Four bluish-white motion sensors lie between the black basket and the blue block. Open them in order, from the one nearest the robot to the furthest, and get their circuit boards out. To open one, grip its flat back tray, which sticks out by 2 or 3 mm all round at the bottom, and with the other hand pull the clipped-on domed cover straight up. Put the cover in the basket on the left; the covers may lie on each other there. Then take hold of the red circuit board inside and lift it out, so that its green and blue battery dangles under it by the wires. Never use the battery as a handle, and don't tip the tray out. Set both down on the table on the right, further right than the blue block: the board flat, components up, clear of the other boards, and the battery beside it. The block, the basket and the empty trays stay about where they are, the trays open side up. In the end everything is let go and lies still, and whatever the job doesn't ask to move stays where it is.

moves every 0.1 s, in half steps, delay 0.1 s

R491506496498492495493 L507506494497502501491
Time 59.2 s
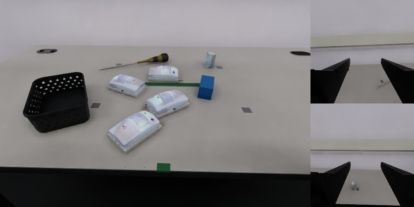C537 R581489372499501600600502501080 L423491375503501600600504496080

R482514492495486491493 L513512486495506502491
R459532480491468481500 L529530469486514507494
R441546470486454472500 L542542455480518511500
R429554463484442467500 L557556440473524512500
R425556461482440466500 L565562432470528513500
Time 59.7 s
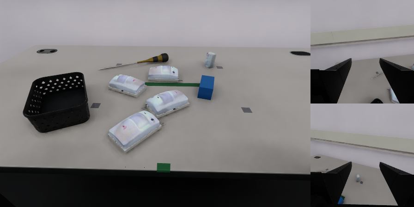C537 R570497366470512595594487531074 L431498366515514598598508484073

R424558460483440464500 L566566428468530512500
R424554458485440465500 L566564428468530512500
R428556460485440465500 L566566428469528515500
R428556460482438466500 L564566428469528515500
R427558457483440464500 L564564428469528515500
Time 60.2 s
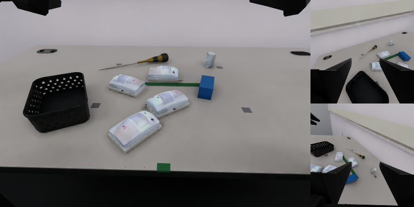C537 R552511356433539564558472577074 L448514348536542584589512456073

R427554457485440465500 L563564430470528513500
R429556458483440464500 L565566432472526514500
R431558459482440466500 L562570433473524512500
R427564457483440464500 L561574435473522512500
R423572456483440464500 L559576439476522511500
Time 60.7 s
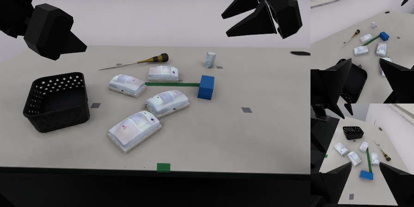C537 R534525344427566517501477597074 L464530330547564561575508434073

R417584455485440465500 L558578442478520510500
R415594454484442467500 L555580448481518509500
R418598458485450469500 L548572455486514507500
R421596461488456473500 L543562462489510506500
R435580469492466479500 L533552469489508504500
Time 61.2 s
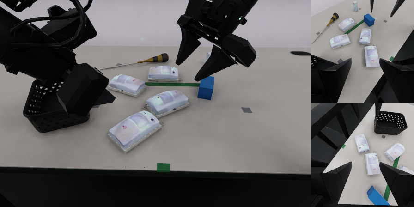C537 R514547333450583476452496588074 L477548318549575544564503423073

R448564475492472483500 L526542476491506505500
R469542486495482491500 L515528485494504504500
R481528489496488494500 L509518489
R493512495497496497500 L503508497
R496504498 L501504498
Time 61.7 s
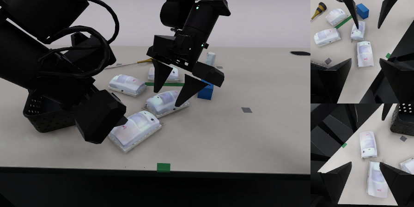C537 R506558329461586466439504579074 L481554314549578539562500421073

hold
hold
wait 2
R490508498502496501500 L501518498504496495500
R480516496504492502500 L505536498507490490500
R461532494505488502500 L512550503507486488500
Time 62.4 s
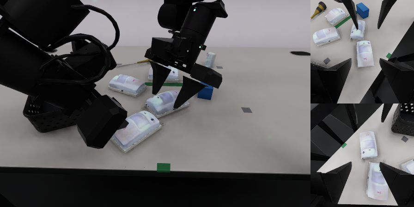C537 R505559329462586466438503578074 L481558314550576542564501423072

R453542493507486503500 L519556511508486486500
R456546490505488502500 L525550517506492492500
R466542487504494502500 L528542525
R478542486 L522528520
R482540486 L514518513
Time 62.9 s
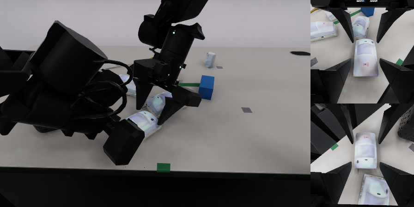C537 R495570326463586466432499573074 L487569319551571549569500428072

R490530489 L507508505500500500473
R494518493 L502502501500500500473
R499508497500500500477 L501500498500500500484
R500504500500500500477 L500502500500500500487
R500502500500500500486 L500500500500500500487
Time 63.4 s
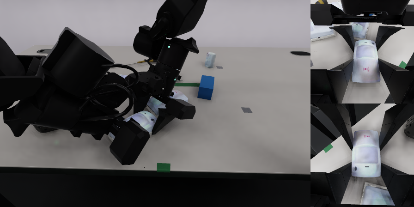C537 R494574324463586466432499573065 L487570319551571549569500428060

R500502500500500500486 L500500500500500500487
R500502500500500500486
hold
L500494500
L500488500
L500478500
L503470499
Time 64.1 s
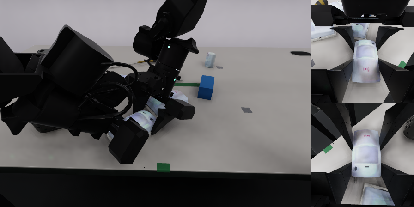C537 R493574324462586466432499573065 L487568319551571548569500428060

L497468497500502500490
L492468492
R500498500500500500514 L481460483499504502490
R501500498498500499509 L473454477498504504490
R500482500502500496507 L456458485497508507490
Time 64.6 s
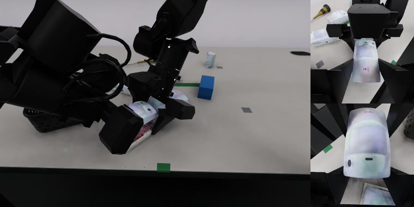C537 R494574324462586466432499573074 L484559316551572547567500426060

R499464497505500493500 L446460498495510507490
R496460494512500488460 L429474522493514510490
R492464492517500486460 L420486537493518512490
R494478493515502487461 L413490549493522512490
R496488494511502490480 L411490555493522512490
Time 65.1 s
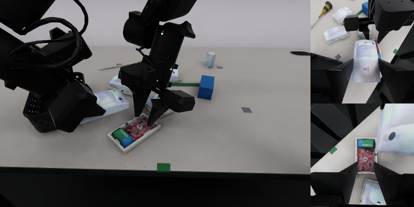C537 R493567323472593475431499573030 L466553322550579535558500418060

R497496497505500493492 L412490556493522512490
R498496499 L416490553493522512490
L425492546493520510490
L431494542495516511490
L447496531496512509490
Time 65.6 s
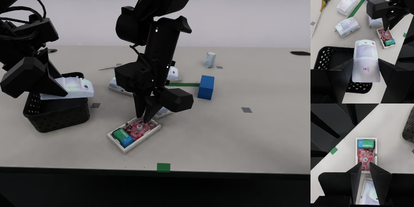C537 R493567323475594477432500573023 L446551334547586521543499410060

L458496527497510507490
L473498517497506503490
L482498512499504502490
L494500504
hold
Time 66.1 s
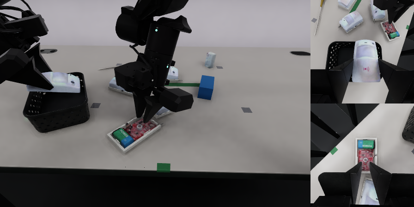C537 R493567323475594477432500573023 L440550338545588517538498408060

hold
hold
hold
R497506497 L496512500
R495510496 L491524500
R493516495 L492546499
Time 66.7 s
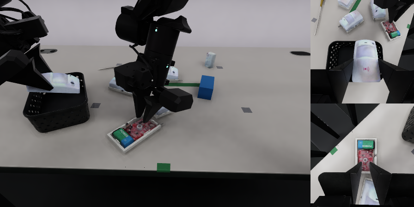C537 R493567322475594477431499573023 L439552338545588517538498408060

R493520495 L496558498500498500490
R493518495 L498558499
R495516496 L499552502
R496512498 L500538500
R498508499 L500524500
